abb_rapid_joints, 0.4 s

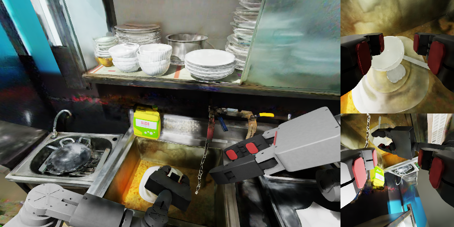R joints 166 -79 76 115 85 -124 35, 455 -166 450, 24 62 -75, -80 57 21, 106. L joints 29 105 27 -69 -15 70 -87, 650 -24 105, 74 -15 -66, -43 -86 -28, 81. Torso joints 570. Base. Head 0 35. Camera 131 0 876, 81 1 -58, 1 -100 0
T_ROB_R: MoveAbsJ [165.7,-79.4,76.2,114.7,85.0,-124.3,34.7], vmax, fine, tool0;
T_ROB_R: g_MoveTo 106.0;
T_ROB_L: MoveAbsJ [29.3,105.3,27.1,-68.8,-15.2,69.9,-87.4], vmax, fine, tool0;
T_ROB_L: g_MoveTo 80.7;
Set_torso [570.3];
Set_base [0.0,0.0,0.0];
Set_head [0.0,35.3];

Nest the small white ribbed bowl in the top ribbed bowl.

T_ROB_L: MoveAbsJ [32.5,105.2,28.3,-64.5,-12.3,66.1,-88.5], vmax, fine, tool0;
T_ROB_L: g_MoveTo 55.5;
Set_base [-0.2,0.0,0.0];
